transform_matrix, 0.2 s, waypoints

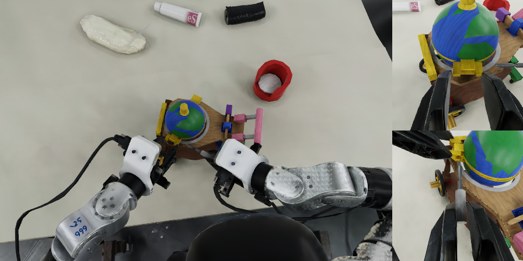R 247 -2 152, 56 64 -52, 80 -59 13, 10. L 284 80 155, 73 -57 -38, -61 -79 1, 28. Camera 94 49 686, 37 -5 -93, -13 -99 0
right matrix: 0.220 0.800 0.559 0.247 0.493 -0.585 0.643 -0.002 0.842 0.134 -0.523 0.152; gripper: 0.010
left matrix: 0.305 -0.609 0.733 0.284 -0.225 -0.793 -0.566 0.080 0.925 0.008 -0.379 0.155; gripper: 0.028

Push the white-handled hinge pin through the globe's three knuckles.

right matrix: 0.220 0.800 0.558 0.248 0.494 -0.584 0.644 0.001 0.841 0.134 -0.524 0.151; gripper: 0.000
left gripper: 0.000
